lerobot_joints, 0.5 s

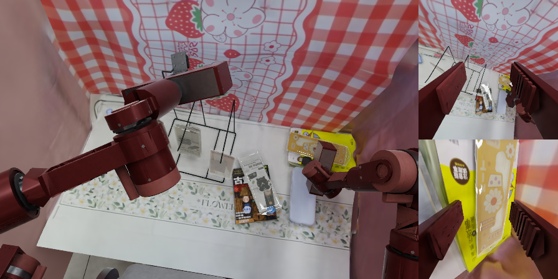R joints 34 93 -72 -104 41 33 57, 556 -361 69, 64 -6 -77, 76 -7 64, 47. L joints 104 -88 -146 -81 -127 59 -84, 451 33 621, 70 -13 -70, 17 -92 34, 48. Camera 85 -44 1146, 41 6 -91, 14 -99 0
{"right_j1.pos": 34.4, "right_j2.pos": 93.0, "right_j3.pos": -72.2, "right_j4.pos": -104.1, "right_j5.pos": 41.5, "right_j6.pos": 33.1, "right_j7.pos": 56.5, "right_grip.pos": 51, "left_j1.pos": 104.4, "left_j2.pos": -88.4, "left_j3.pos": -146.3, "left_j4.pos": -80.9, "left_j5.pos": -127.2, "left_j6.pos": 58.7, "left_j7.pos": -83.7, "left_grip.pos": 52}

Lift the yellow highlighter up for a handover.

{"right_j1.pos": 36.6, "right_j2.pos": 93.0, "right_j3.pos": -72.1, "right_j4.pos": -105.9, "right_j5.pos": 42.2, "right_j6.pos": 33.1, "right_j7.pos": 56.6, "right_grip.pos": 52, "left_j1.pos": 104.4, "left_j2.pos": -88.4, "left_j3.pos": -146.3, "left_j4.pos": -80.9, "left_j5.pos": -127.2, "left_j6.pos": 58.7, "left_j7.pos": -83.7, "left_grip.pos": 52}
